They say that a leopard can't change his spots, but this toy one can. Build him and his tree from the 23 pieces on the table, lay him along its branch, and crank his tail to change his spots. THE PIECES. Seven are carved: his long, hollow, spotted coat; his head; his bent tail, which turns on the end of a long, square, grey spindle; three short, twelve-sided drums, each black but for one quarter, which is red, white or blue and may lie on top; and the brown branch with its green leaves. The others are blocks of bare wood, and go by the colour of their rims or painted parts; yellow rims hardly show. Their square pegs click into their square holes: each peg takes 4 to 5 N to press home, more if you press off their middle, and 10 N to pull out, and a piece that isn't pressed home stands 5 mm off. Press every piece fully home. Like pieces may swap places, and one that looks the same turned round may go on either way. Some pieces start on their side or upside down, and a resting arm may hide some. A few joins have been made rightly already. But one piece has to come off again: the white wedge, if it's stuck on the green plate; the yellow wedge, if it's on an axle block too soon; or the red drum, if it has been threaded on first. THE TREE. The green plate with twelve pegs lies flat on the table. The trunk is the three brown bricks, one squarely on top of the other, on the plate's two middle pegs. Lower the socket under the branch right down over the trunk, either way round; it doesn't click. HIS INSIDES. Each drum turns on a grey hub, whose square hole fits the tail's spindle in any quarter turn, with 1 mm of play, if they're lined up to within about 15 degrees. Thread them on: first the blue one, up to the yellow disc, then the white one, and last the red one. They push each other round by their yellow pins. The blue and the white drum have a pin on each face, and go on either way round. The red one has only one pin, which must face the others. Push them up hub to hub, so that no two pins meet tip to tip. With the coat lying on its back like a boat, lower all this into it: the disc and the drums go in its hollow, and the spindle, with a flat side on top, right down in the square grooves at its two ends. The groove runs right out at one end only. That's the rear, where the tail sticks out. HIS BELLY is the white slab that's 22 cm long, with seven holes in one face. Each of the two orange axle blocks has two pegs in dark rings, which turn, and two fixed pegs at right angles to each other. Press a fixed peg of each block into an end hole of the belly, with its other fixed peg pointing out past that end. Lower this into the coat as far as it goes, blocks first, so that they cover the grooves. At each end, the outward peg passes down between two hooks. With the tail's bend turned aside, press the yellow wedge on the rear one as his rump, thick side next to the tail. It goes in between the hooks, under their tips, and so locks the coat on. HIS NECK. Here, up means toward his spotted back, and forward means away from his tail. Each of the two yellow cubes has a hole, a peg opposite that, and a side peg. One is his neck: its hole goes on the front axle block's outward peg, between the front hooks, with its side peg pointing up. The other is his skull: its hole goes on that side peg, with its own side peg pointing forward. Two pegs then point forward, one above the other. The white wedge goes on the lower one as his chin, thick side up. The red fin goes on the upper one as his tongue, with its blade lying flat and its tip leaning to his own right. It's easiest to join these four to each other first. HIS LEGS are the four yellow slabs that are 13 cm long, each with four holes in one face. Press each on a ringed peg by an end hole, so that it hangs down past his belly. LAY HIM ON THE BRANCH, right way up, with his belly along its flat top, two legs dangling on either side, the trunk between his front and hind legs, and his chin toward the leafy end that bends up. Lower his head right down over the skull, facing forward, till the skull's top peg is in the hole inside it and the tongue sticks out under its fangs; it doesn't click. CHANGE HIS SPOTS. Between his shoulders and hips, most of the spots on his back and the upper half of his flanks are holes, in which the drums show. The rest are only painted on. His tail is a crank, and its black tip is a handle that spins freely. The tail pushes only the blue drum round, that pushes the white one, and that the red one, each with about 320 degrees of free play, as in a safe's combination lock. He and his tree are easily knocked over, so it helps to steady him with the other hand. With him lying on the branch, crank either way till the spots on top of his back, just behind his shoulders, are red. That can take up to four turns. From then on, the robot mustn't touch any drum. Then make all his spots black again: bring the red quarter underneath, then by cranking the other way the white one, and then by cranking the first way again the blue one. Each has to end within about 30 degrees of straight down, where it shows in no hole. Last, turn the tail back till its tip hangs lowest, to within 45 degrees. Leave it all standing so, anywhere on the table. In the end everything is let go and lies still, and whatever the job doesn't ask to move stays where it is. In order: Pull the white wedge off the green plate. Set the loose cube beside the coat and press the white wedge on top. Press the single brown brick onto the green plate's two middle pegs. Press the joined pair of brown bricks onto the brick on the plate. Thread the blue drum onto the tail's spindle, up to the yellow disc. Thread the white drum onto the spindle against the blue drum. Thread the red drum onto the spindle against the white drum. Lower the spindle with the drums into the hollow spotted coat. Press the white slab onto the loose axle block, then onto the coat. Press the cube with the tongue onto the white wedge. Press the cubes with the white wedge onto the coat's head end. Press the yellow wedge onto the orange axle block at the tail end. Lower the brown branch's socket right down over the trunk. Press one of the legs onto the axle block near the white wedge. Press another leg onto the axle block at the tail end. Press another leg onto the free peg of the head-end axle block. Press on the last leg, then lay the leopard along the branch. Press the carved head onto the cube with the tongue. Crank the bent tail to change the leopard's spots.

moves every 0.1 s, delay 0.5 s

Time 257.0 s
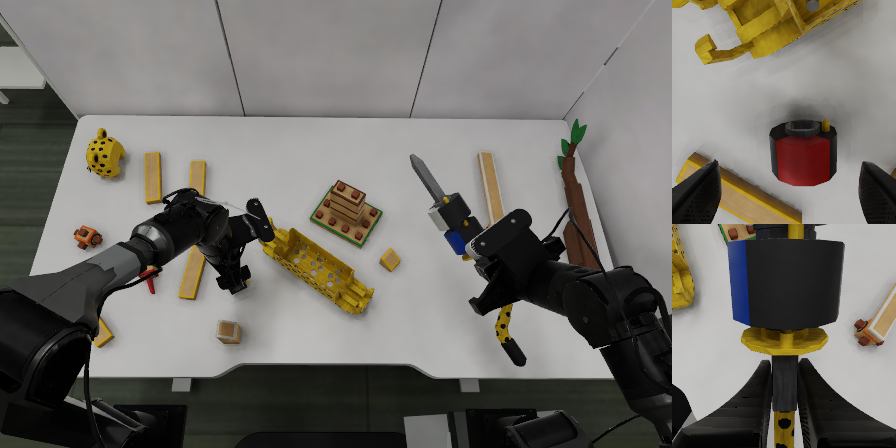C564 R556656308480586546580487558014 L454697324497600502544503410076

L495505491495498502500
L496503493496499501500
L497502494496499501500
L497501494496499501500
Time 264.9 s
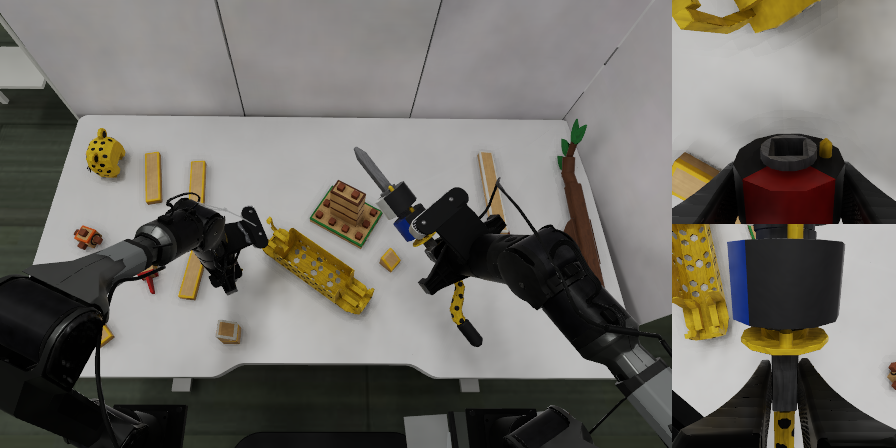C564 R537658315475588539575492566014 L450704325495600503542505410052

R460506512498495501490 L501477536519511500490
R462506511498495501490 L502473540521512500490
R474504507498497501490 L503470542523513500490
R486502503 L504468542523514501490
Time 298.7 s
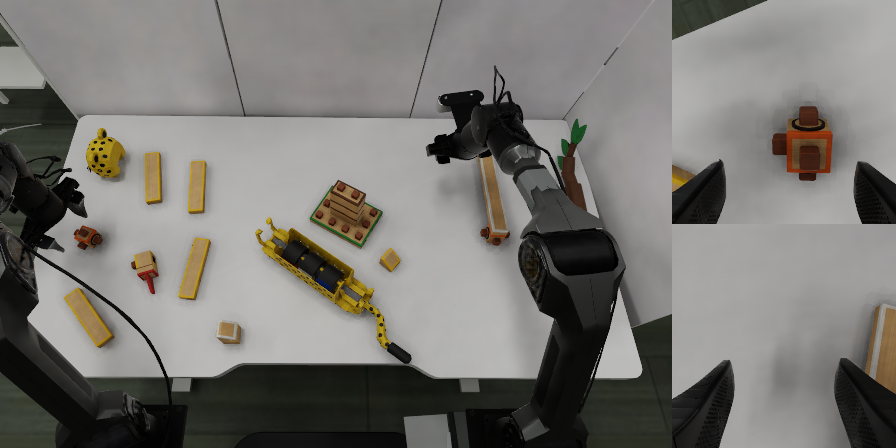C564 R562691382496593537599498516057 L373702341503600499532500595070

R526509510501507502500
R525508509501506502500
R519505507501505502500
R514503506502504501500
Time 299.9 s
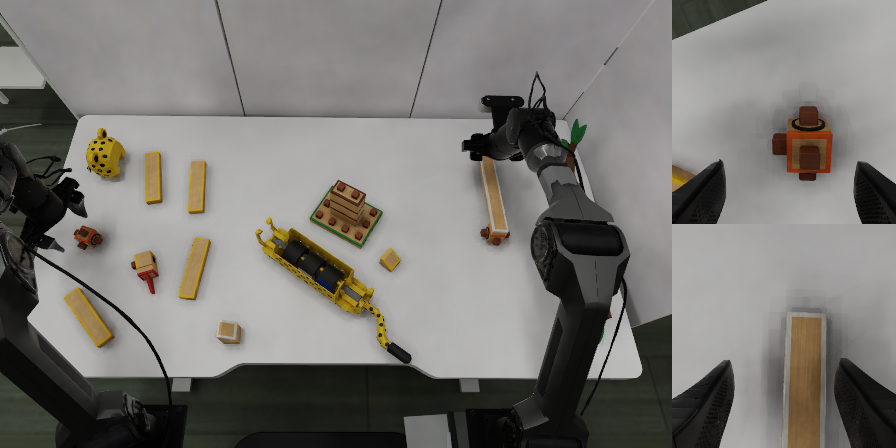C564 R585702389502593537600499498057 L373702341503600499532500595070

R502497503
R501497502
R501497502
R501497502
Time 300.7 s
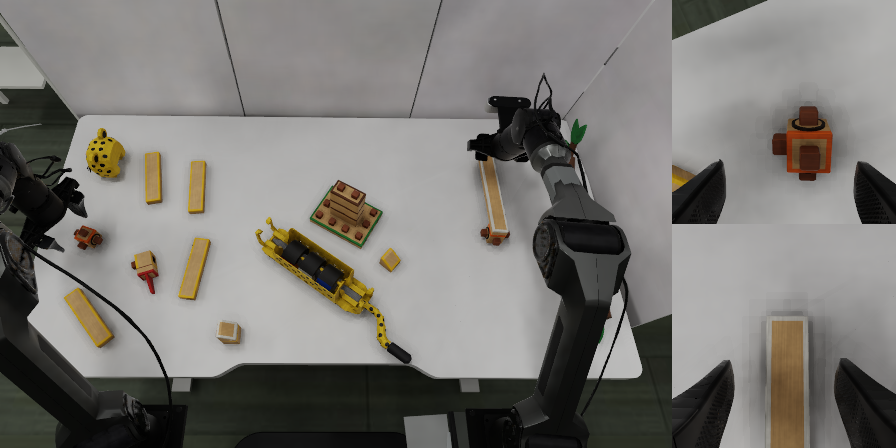C564 R588703389502593538600500495057 L373702341503600499532500595070

R501498501
R501498501
R501498501
R501498501
R501498501
R501498501
R501498501
R501499501
R501498501
R501498501
R501498501
R501498501
R501498501
R501499501
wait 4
R501508505 L502510502501501499500
R502516509 L503519503502501498500
R501515508 L503519503
R501517507500499501500 L503521502
R500514507 L501519501
R500513507 L501518501502500499500
R500510505 L501514501
R500509504 L501512500
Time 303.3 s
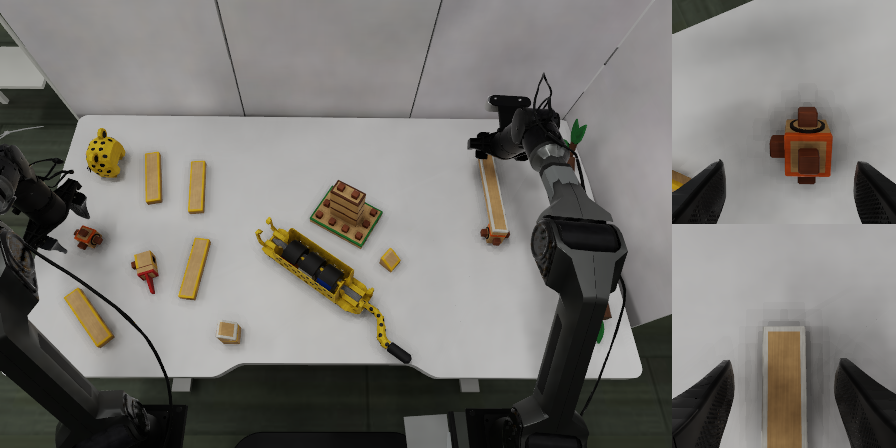C564 R589704391503592538600500494057 L373703341504600499532500595070

R500508503 L500511499
R500507503 L500511499
R500508503 L500512499
R500508504 L500512499
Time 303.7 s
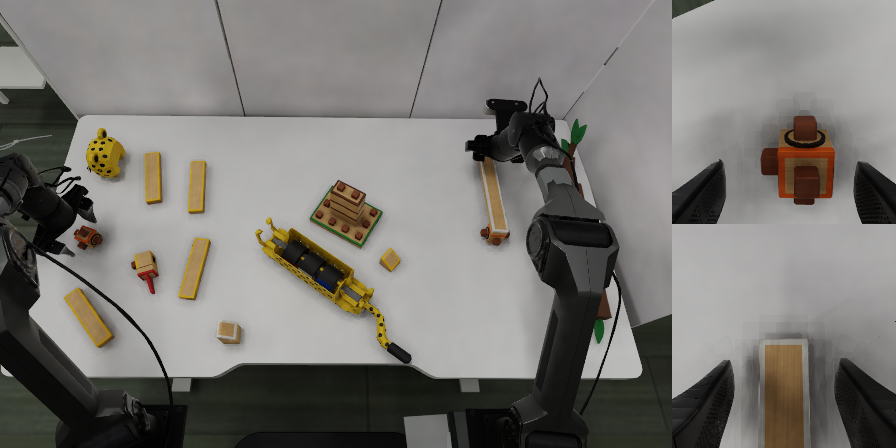C564 R589710393502592538600501493057 L374710342505600500532498595070

R499507504 L500511498
R499505502 L500508498
R499503500 L501505498
L501503499
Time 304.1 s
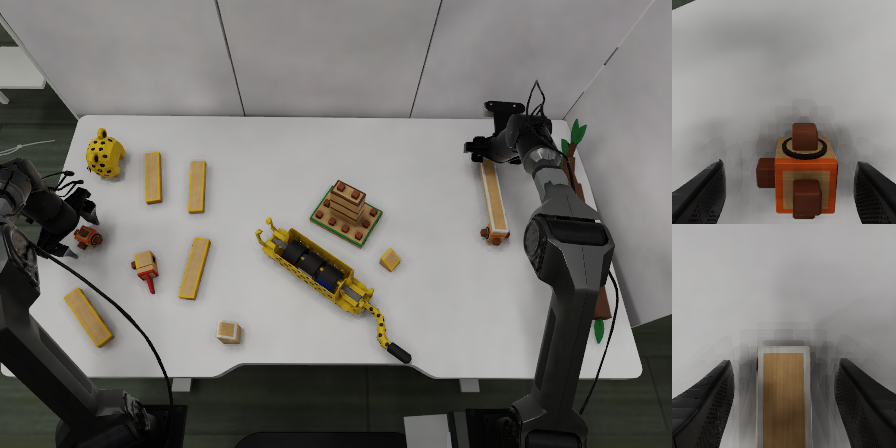C564 R589712394502592538600501493057 L374712342505600501532498595070

L501502499
L501502499
L501502499
L501502499
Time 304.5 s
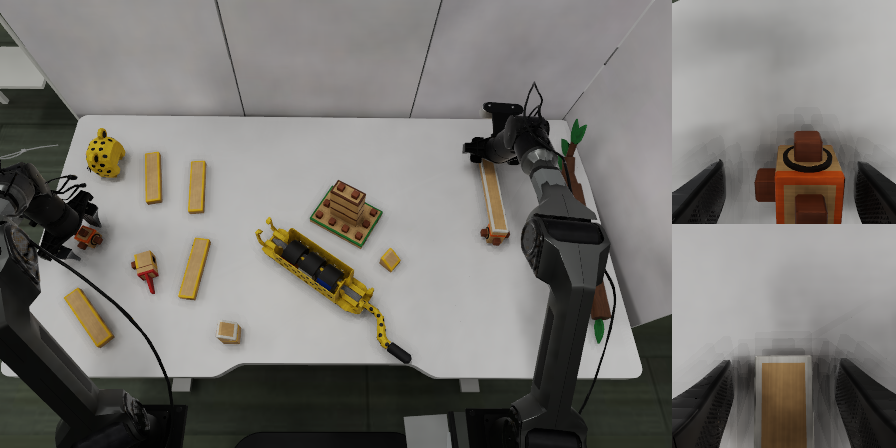C564 R589714395502592538600501493057 L374715342505600501532498595070

L501502499
L500502499
hold
hold
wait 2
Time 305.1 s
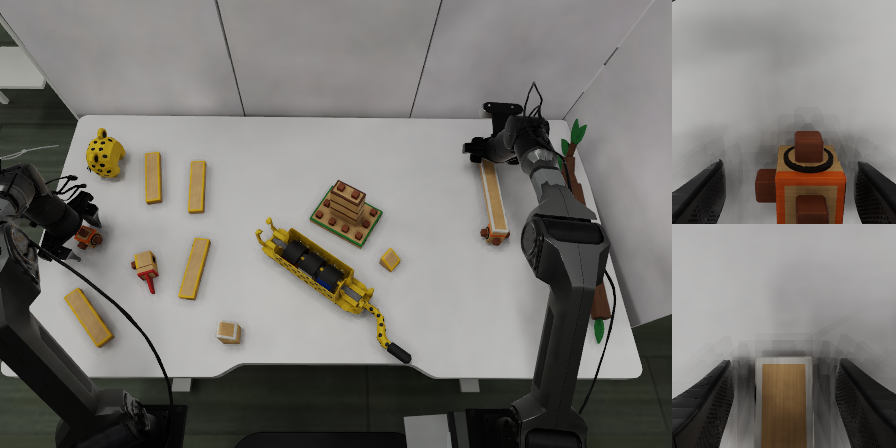C564 R589714396502592539600501494057 L374715342506600501532498595070

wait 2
L502499502
L503498505
L503498505
R500500500500501499500 L502498505
L502498506
L502498505
R501500500500501500460 L502498505500499500460
R501500500500501500460 L501498504500499500460
R501500500500500499460 L501498504500499500460
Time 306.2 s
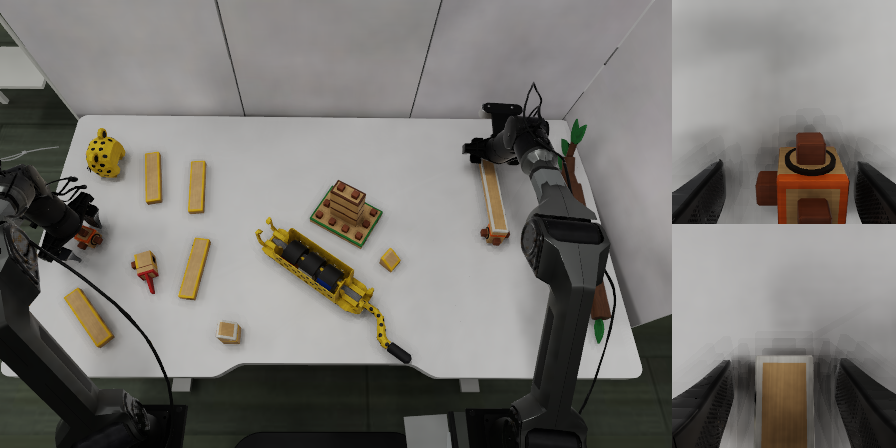C564 R589715395501592538600501495057 L374716342506600501532497595070

R501500500500500499470 L502497503500500500460
R501500500500500500470 L502497503500500500460
R501500500500500500470 L502498503500500500460
L502497503
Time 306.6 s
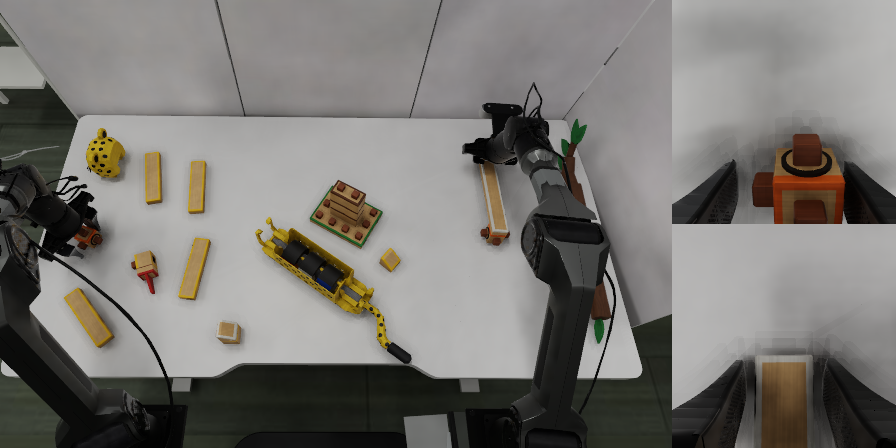C564 R589715395502592538600501494037 L374716342506600501532497595049

L502497503
L502498503
L502497503
L502497503
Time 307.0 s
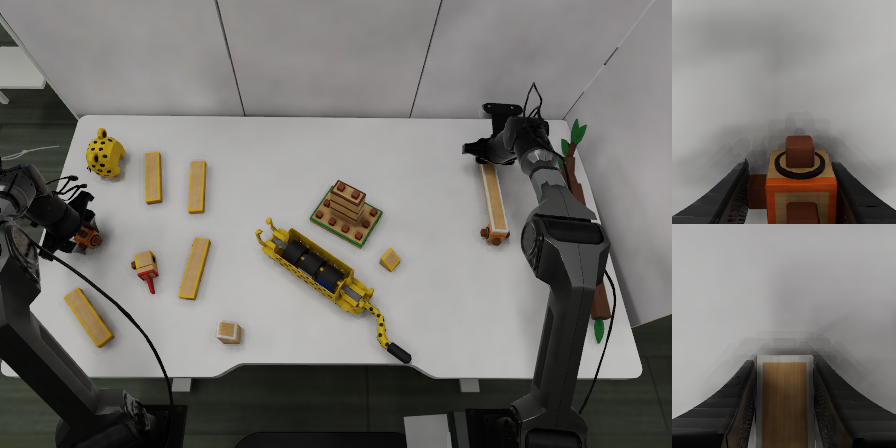C564 R589715395502592538600501494031 L374716342506600501532497595042

L502497503
L502497503
L502498503
L501498503
L501498502
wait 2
R500486500 L499486498499500501490
R500473499 L497473496498500502490
R489458498501498500490 L508465499498506503490
R479445498502496500490 L519462504500513503490
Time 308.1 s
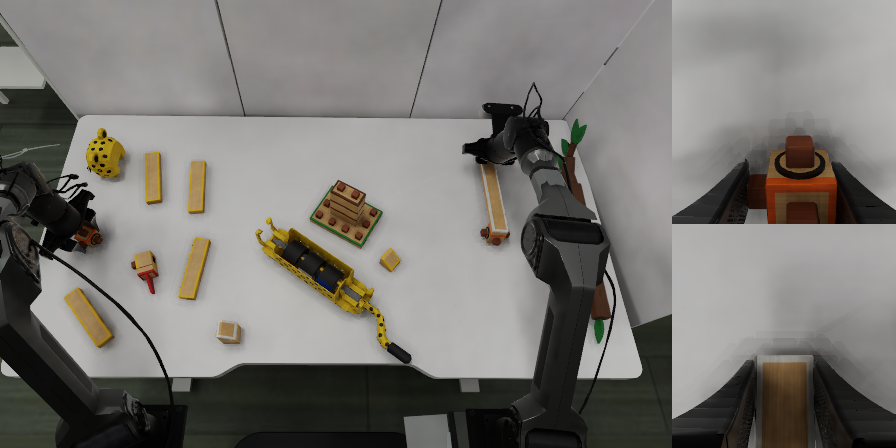C564 R589715395502592538600501494031 L374715343506600501532497595042

R468448498504494500490 L526471507501517503490
R461456497504493500490 L527479507501518503490
R459466495504492500490 L527485505501517503490
R472480495502495500490 L518492500500512502490
R473482493502495500490 L517493499500512501490
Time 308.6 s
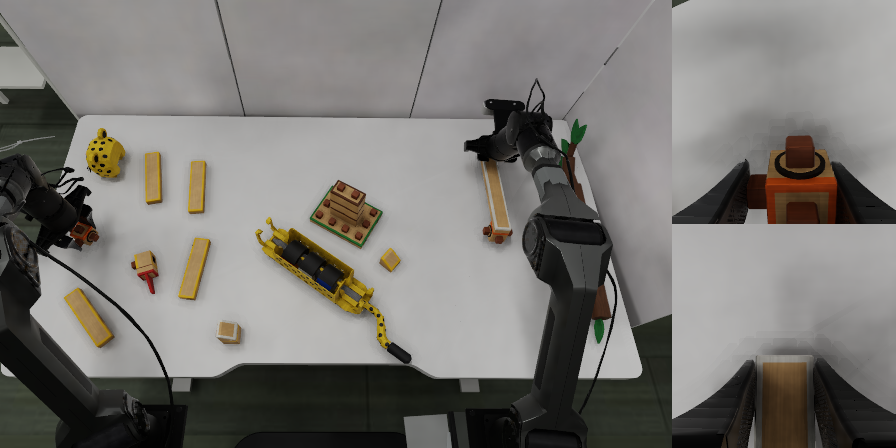C564 R588709395501593538600501494031 L376709342505600499534499594042

R469479493503494501490 L519492500501514502490
R464475492504493501490 L524490501502516502490
R473478496504495501490 L518492502501512502490
R470478494504495501490 L518493501501512502490
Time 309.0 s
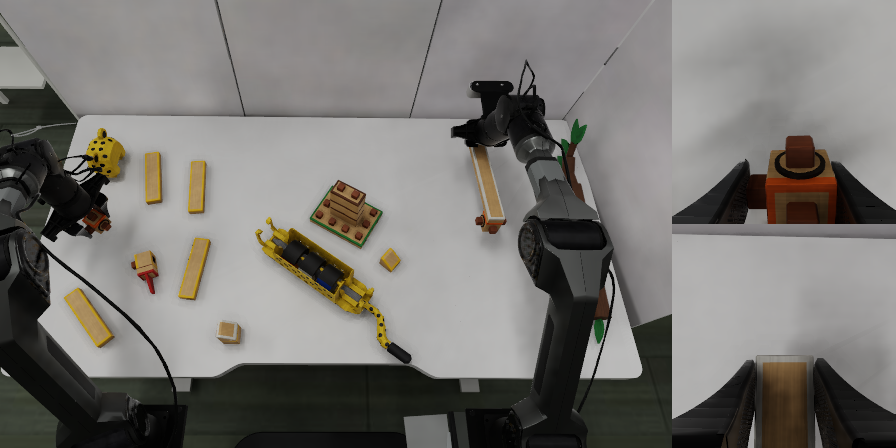C564 R576697395498591542600501503031 L385702346503600501550498587042

R468478491505494501490 L519493501502513502490
R464476489505493501490 L524491501502516502490
R473479493504495501490 L517493501502512502490
R472479491504495501490 L517493501502512502490
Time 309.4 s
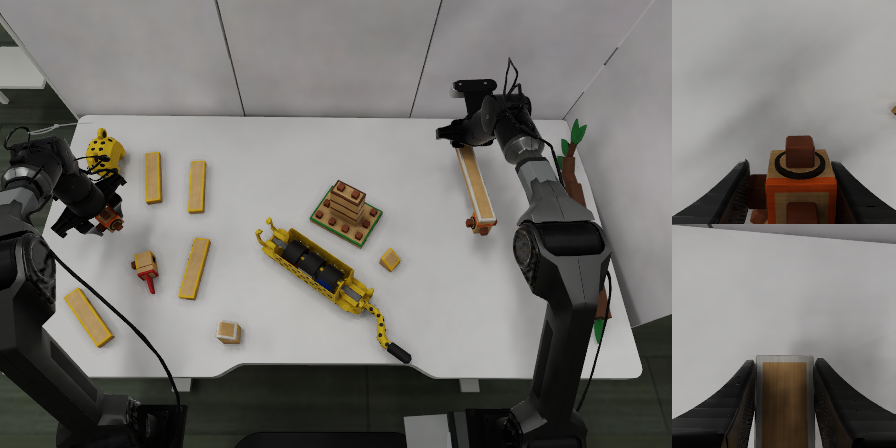C564 R567693393496590543600501509031 L392700346503600501561498579042

R469478488504494501490 L519493500503513502490
R465476485505493502490 L523492500503516502490
R474480490505495501490 L516494500503512502490
R473480488505495502490 L516495499502513502490
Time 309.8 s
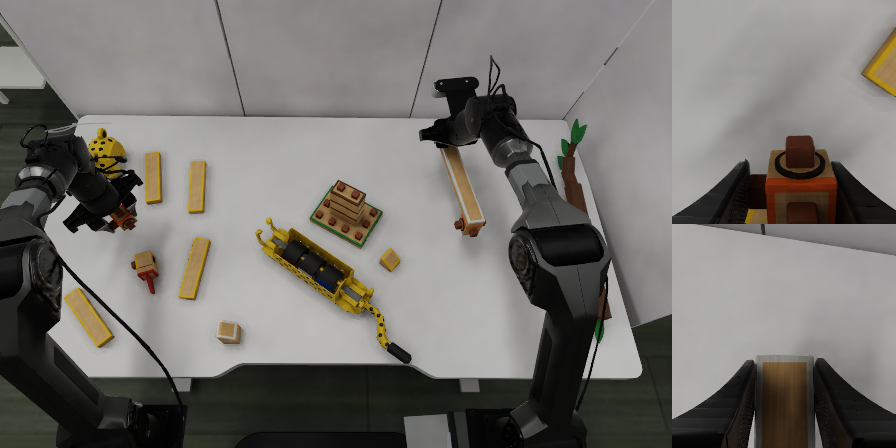C564 R558689390493589545599500515031 L398698346503600501570497571042

R471479485504494502490 L519495498502514502490
R467477482505493502490 L524495497502516502490
R475480487504495502490 L517496498502512502490
R474480485504495502490 L516497497502512502490
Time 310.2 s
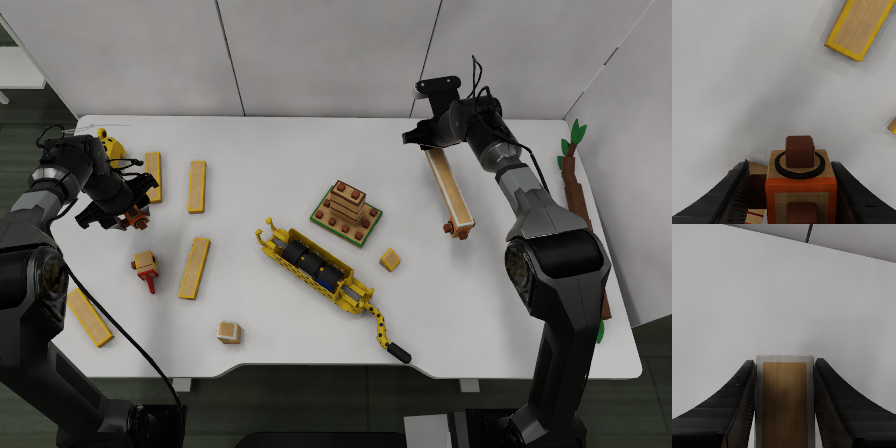C564 R549684387489588547598500522031 L405696346503600502579497561042

R472480482504494502490 L518498496501514502490
R468478478505493502490 L523499494501516502490
R476481484504495502490 L516499496501512501490
R475483482504494502490 L515500495501512501490
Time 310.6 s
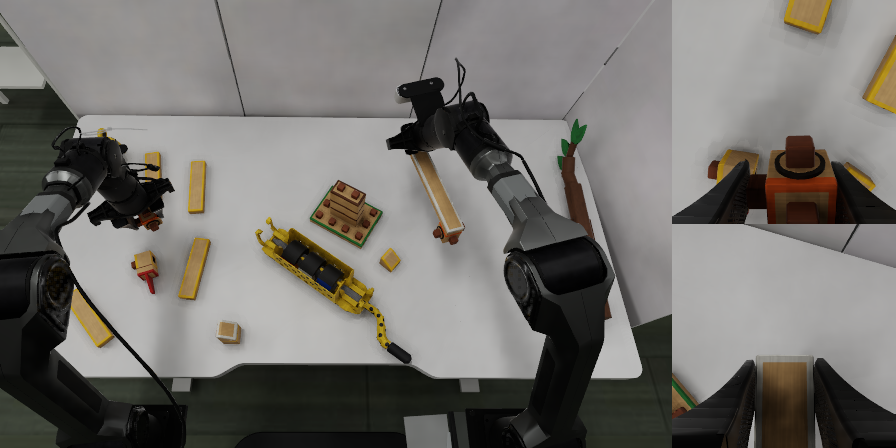C564 R538679382484586549595500530031 L413695345503600503588496548042

R474485478503493502490 L517500493501514501490
R471485473503492502490 L523501491501516501490
R477487481503494502490 L516500494501512501490
R477489479503494502490 L516502493501512501490
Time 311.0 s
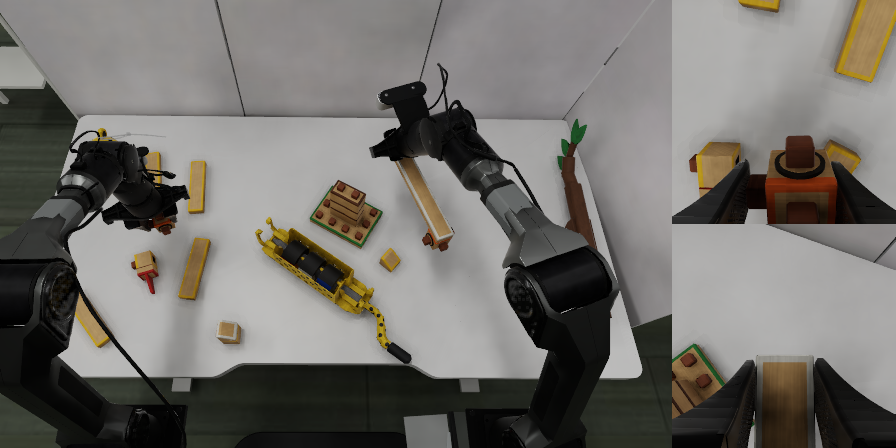C564 R528675376480584550593501537031 L420695344503600502593497536042

R475491475503493502490 L517503491500513501490
R472492470502492502490 L521505489500516501490
R478491478502494502490 L514503493500512501490
R479494476501494501490 L514503492500512501490
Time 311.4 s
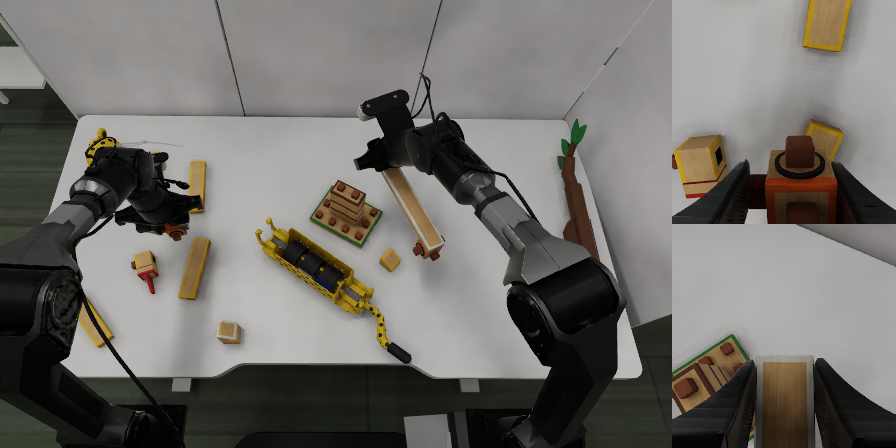C564 R520672369475583550590501544031 L426695341503600501597497522042

R479496472501493501490 L515504489500513501490
R476499467501492501490 L519506486499516501490
R482497476501494501490 L513504490500512501490
R483497476501494502490 L512504490500512501490
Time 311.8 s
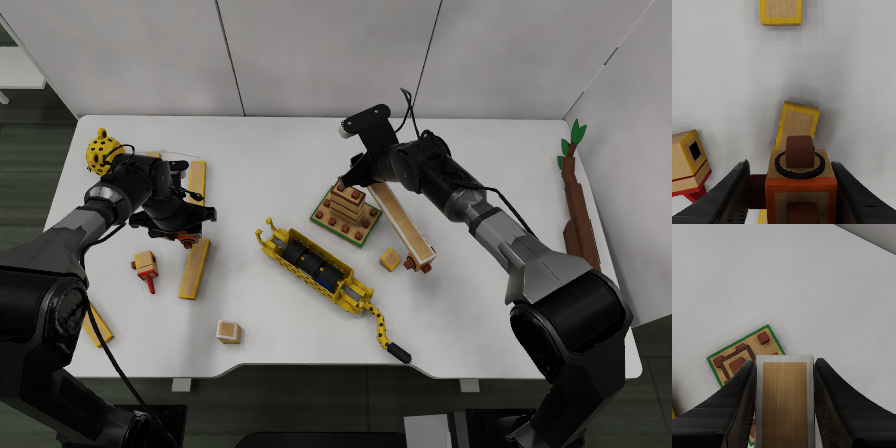C564 R513672362471582549587501550031 L431696338503600500599497511042

R483498472501494501490 L514504488500513501490
R480500465501492501490 L517506485499516501490
R484498474501494501490 L512504490500512501490
R486499474501494501490 L511505489500512501490
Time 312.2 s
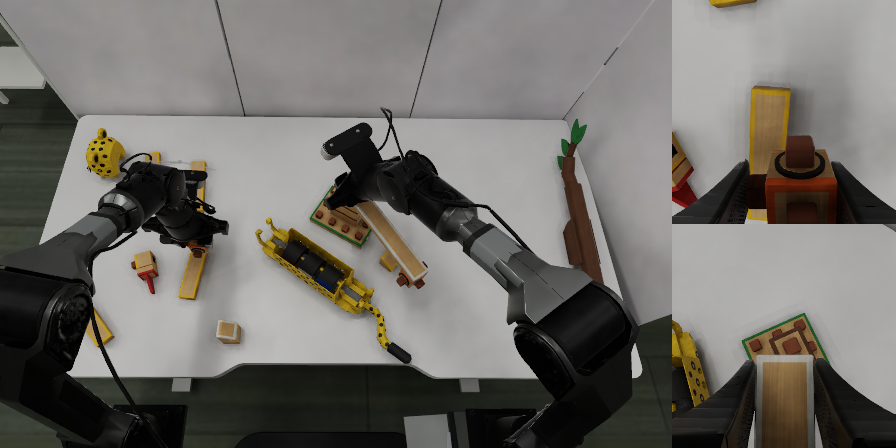C564 R505673352467583546581501558031 L437698334502600497600498496042

R486499470501493501490 L512506487500513501490
R485501464501492501490 L514507484499516501490
R488499474501494501490 L510505488500512501490
R490500473501494501490 L509505488500512501490
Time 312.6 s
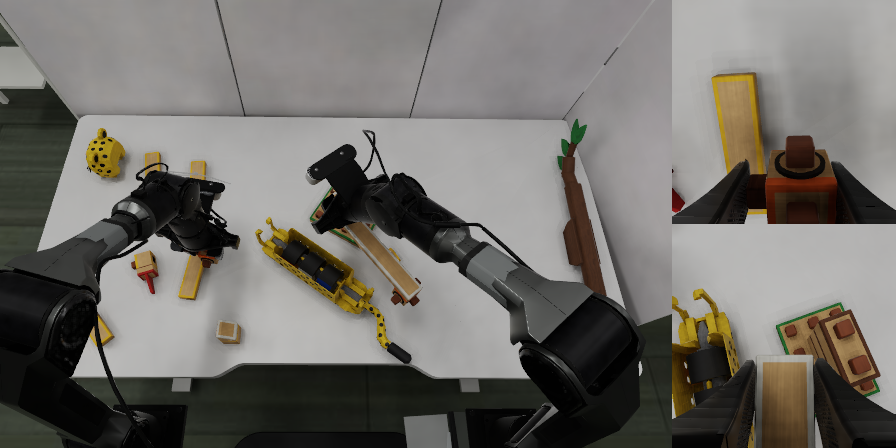C564 R499675342463583542577501564031 L442700330501600494598498482042

R490501469501493501490 L510506486500514501490
R489503462501491501490 L512507483499516501490
R491500473501493501490 L509505488500512501490
R493500473501493501490 L506509491500509500490
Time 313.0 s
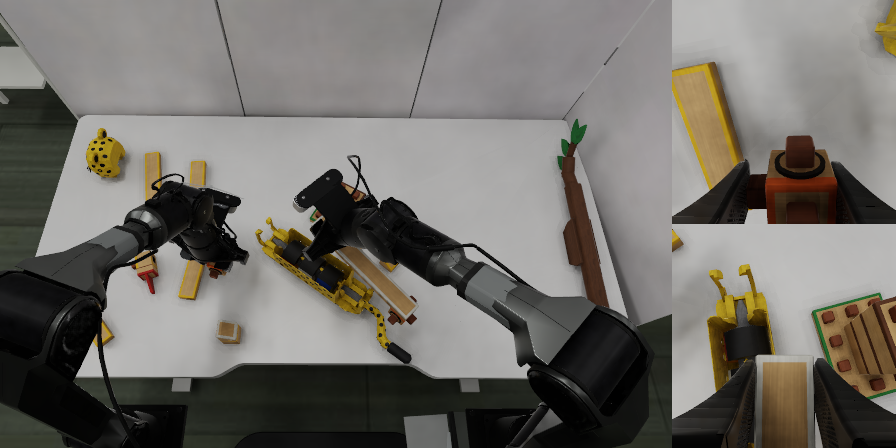C564 R494677332460583539571502570031 L447702325500600492595498470042

R495500472501493501490 L504512493501508500490
R495501470500493501490 L503514493501508500490
R495500474500494500490 L502514494500506501490
R496499479500495501490 L501513496500504501490
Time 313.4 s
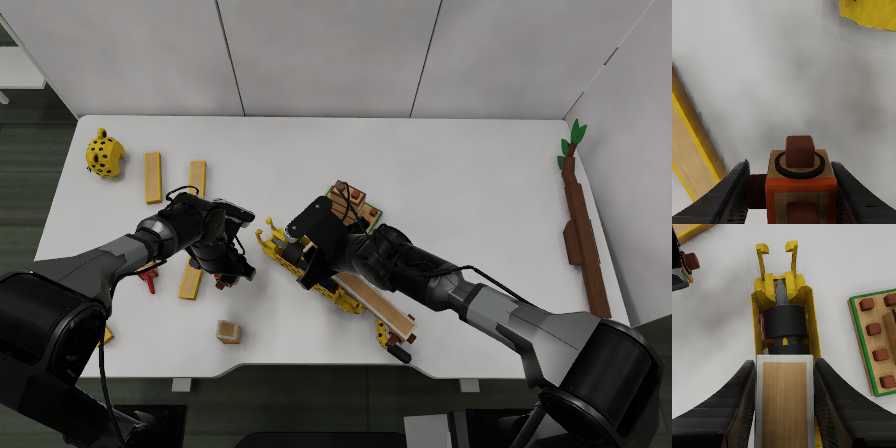C564 R491679321458584535565502576031 L450704320498600490590497457042

R497499482501496501490 L499512498500503501490
R498499485501496501490 L498511498
R498498487501497501490 L498510498
R498497490 L498509498
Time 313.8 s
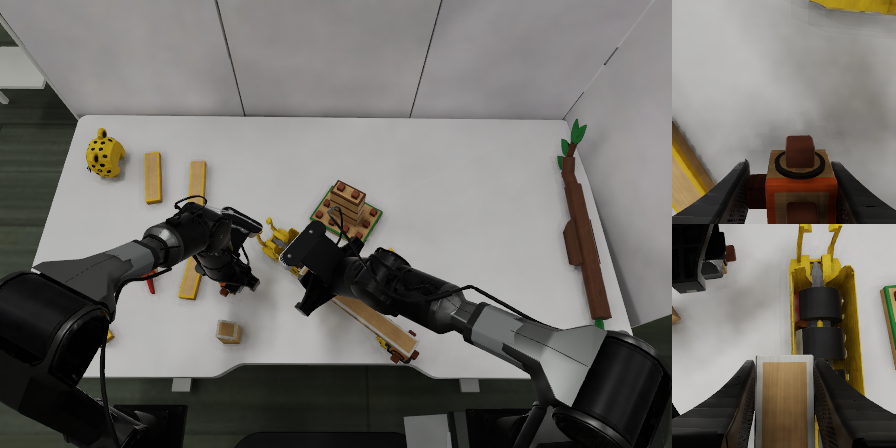C564 R490681312456584531559502580031 L452707318498600491587497451042

R498496493 L498507499
R499496496 L498508499
R500495498 L498510498
R500495500 L498511498
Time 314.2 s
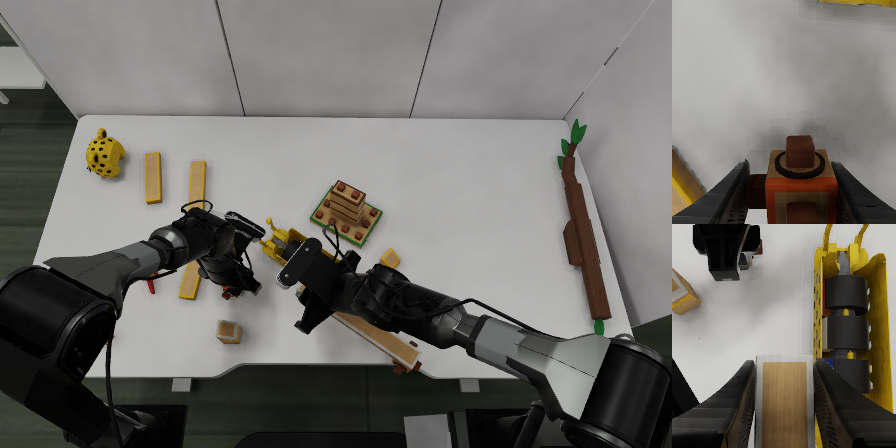C564 R489682307455584529555502583031 L452710317498600491586497450042

R499495500 L498509498
R499496500 L498506498
R499496500 L498504499
R499496500 L498503498
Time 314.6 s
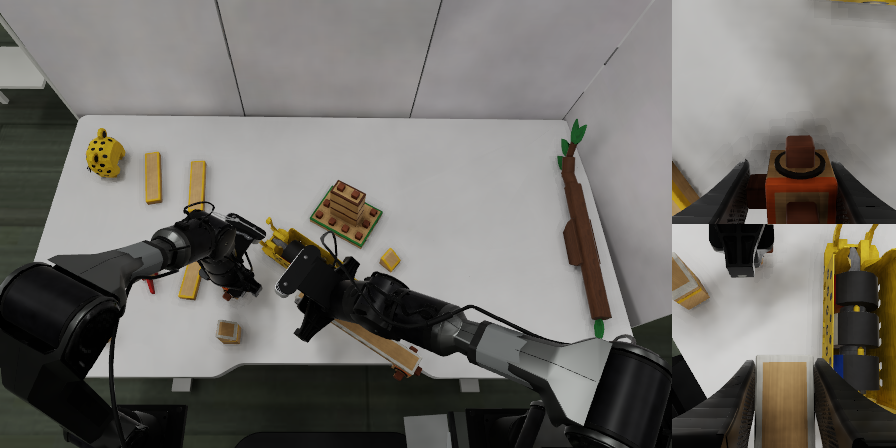C564 R489683304454584528554501584031 L453712317498600491586497449042

R500495500 L498503498
R500496500 L498503498
R500496500 L498503498
R499497500 L498503498
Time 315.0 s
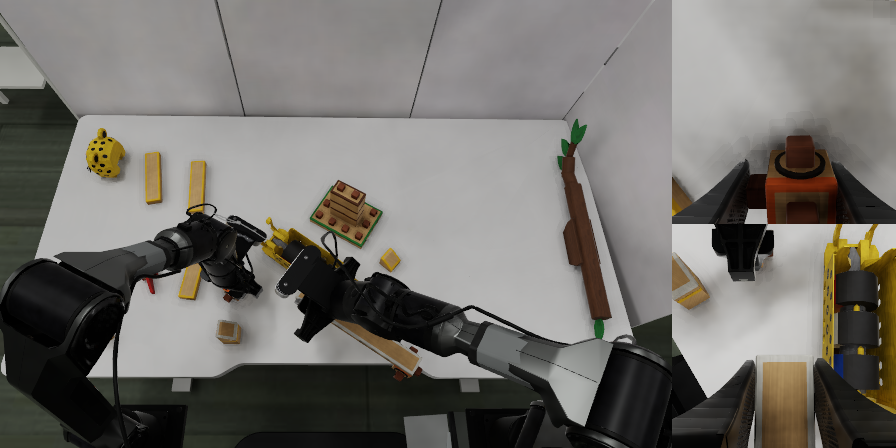C564 R489682304454584528555501584031 L452714317498600491586497449042

R500497500 L498502499
R500497500
R500497500
R500497500
R499497500
